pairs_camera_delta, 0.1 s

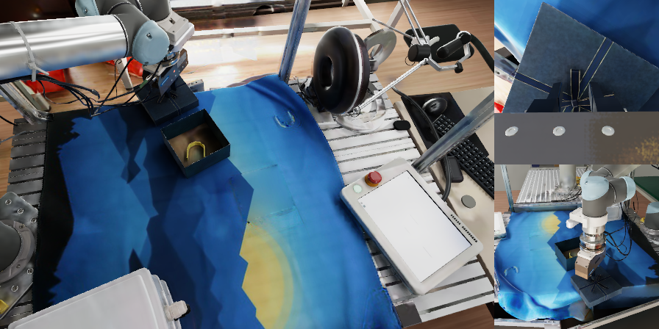R -235 -225 953, -8 46 89, -46 77 -44, 28. Camera 815, 7 -45 -89

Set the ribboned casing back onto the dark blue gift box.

position x=-1 y=+4 z=+7 rotation rx=+0.0 ry=-0.2 rz=-0.3 grip=-5
